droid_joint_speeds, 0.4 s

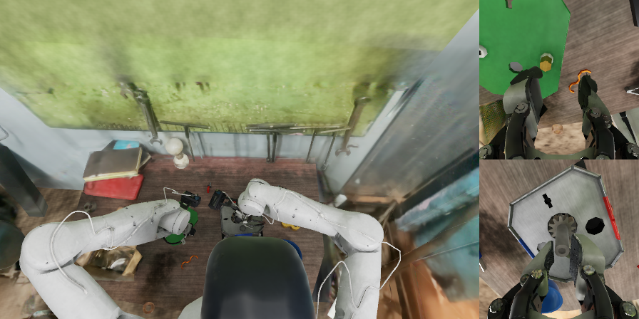R joints 7 -69 -10 -89 -3 0 68, 423 7 149, 8 24 -97, 94 -34 0, 18. L joints -31 -44 44 -115 -27 31 -44, 364 204 130, 12 -4 -99, -40 -92 -1, 39. Camera 78 20 1211, 49 -1 -87, 1 -100 2

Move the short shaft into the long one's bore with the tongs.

[0.18, 0.03, 0.13, -0.06, 0.16, 0.00, 0.20, 1.00, 0.13, -0.02, -0.19, -0.05, -0.35, 0.36, 0.09, 0.49]
